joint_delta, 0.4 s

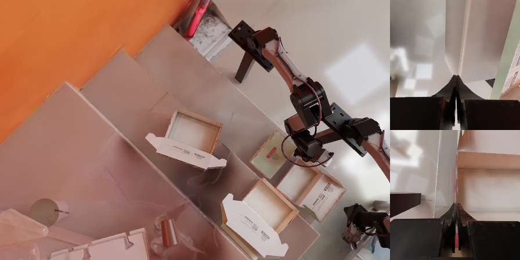R joints 72 161 70 50 -12 -20, 129 236 -95, 3 76 -65, 99 7 13, 1. L joints 65 154 76 -19 26 58, 178 493 -97, 35 -30 -89, 7 -94 34, 0. Camera 522 -57 1543, -9 -8 -99, -69 73 0

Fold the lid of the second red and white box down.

R500500500500500500499 L491529521326604520500
